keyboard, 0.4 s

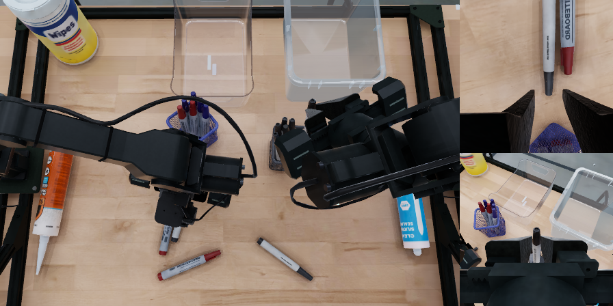R 129 516 181, -32 75 58, 87 -1 49, 12. L -84 722 95, 0 100 -2, -97 1 24, 28. Camera 773, 0 98 22, 100 0 0

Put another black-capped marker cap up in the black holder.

R> w1 x12 L> f1
